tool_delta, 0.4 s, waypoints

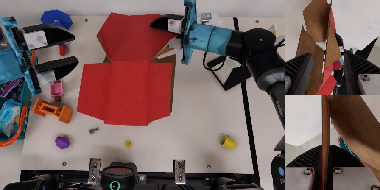R 31 462 317, -83 34 45, 9 87 -49, 3. L -163 392 217, 78 37 51, 9 -86 50, 47. Camera 700, -1 96 27, 100 1 0

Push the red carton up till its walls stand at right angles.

R522476484513494512497 L498500504500499499501
